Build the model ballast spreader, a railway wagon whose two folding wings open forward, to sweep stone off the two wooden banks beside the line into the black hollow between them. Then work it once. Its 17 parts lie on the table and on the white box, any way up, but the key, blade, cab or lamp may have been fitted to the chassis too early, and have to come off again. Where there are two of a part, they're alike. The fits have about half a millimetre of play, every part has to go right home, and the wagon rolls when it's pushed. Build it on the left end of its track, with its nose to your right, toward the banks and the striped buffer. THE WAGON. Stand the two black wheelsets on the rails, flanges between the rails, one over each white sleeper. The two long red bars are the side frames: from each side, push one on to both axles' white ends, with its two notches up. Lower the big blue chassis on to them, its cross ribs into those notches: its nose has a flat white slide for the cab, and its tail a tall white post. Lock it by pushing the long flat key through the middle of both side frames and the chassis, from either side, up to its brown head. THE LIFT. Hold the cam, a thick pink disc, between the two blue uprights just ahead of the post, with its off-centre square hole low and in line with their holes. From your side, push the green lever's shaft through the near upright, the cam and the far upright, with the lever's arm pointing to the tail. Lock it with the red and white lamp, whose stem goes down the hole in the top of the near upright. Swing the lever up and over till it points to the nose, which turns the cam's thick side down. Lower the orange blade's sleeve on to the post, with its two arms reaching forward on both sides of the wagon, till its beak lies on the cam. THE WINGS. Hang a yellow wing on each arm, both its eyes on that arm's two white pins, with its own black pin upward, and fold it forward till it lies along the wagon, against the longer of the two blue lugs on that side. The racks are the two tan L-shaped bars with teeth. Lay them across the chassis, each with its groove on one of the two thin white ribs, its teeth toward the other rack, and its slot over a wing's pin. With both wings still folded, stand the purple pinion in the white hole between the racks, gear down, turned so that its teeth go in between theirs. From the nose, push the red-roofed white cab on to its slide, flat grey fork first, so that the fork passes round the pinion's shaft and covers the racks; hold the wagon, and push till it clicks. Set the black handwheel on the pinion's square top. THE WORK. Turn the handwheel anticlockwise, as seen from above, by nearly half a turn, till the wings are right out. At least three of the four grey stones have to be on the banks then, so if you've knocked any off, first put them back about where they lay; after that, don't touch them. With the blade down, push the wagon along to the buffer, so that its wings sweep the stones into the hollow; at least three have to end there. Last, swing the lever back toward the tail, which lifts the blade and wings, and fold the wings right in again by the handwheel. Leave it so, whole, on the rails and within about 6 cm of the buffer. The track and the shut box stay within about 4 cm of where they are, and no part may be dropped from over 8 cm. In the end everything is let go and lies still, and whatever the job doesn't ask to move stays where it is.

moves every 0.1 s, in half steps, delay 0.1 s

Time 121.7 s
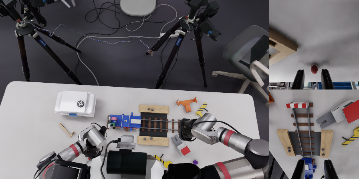C568 R561796299476597509491507401032e609695256 L423838263472587460587505450027e400754250

L492506496
L498504498498500500473
L498502498498500500473
L500500500500500500486
